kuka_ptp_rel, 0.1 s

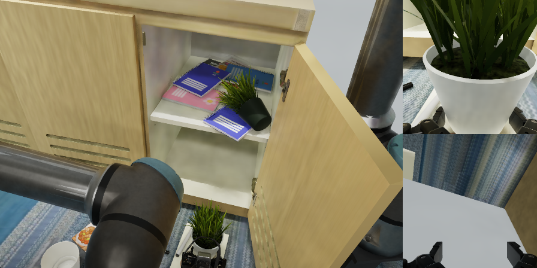R joints 15 -99 91 -91 -64 -71, 364 -852 870, 47 -2 -88, 2 100 -1, 88. L joints -19 4 83 -168 -28 81, 181 -137 53, 86 -22 -47, -25 -97 -1, 86. Camera -326 -4 1006, 77 -13 -63, -11 -99 6

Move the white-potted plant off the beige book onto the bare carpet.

L: PTP_REL {A1 -2.16, A2 -0.68, A3 1.57, A4 3.64, A5 -0.64, A6 -5.34}
L: GRIP(45.7)
